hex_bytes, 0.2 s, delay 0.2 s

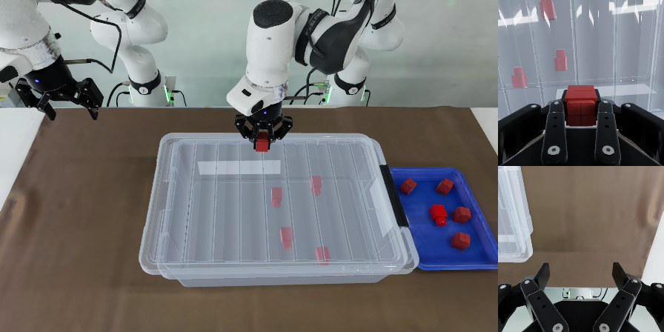R -370 532 519, -1 100 8, -100 -1 -4, 88. L 49 639 542, 0 100 -1, -100 0 4, 32. Camera 886, 2 80 59, 100 -3 0

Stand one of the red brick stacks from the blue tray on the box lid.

8008008008008008000007B88DD8267FE7FF7D5FFE
